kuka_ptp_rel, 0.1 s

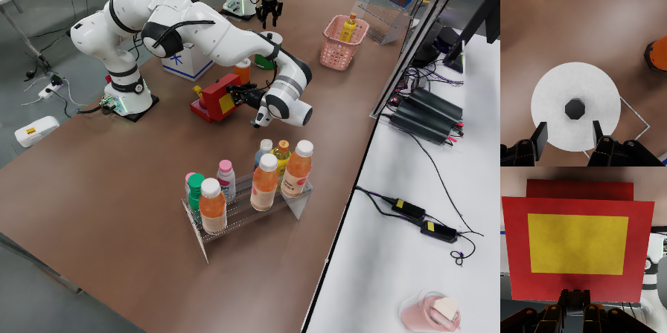R joints -7 57 18 -73 14 54 24, 414 -378 171, -96 20 -19, -20 -98 -3, 19. L joints -36 0 -17 -137 7 145 -24, 343 116 198, 15 -7 -99, -54 -84 -2, 54. Camera 867 -1152 877, -24 54 -81, 88 47 5

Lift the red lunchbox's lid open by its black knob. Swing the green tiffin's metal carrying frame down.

R: PTP_REL {A1 -0.01, A2 0.06, A3 -0.01, A4 0.00, A5 0.00, A6 -0.03, A7 0.05}
R: GRIP(0.0)
L: PTP_REL {A1 0.17, A2 0.19, A3 0.17, A4 0.27, A5 -0.52, A6 -0.06, A7 1.63}
L: GRIP(53.9)
